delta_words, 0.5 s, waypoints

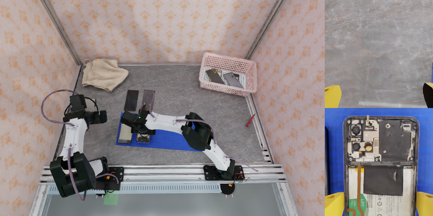R -89 918 399, -3 95 32, 100 4 -3, 74. L -345 836 431, -4 87 48, 100 0 10, 86. Camera 945, 1 86 50, 100 -2 0

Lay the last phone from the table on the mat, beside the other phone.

R up 7 near 1 tipaway 3 cw 1 tipright 1 close 19 L close 1
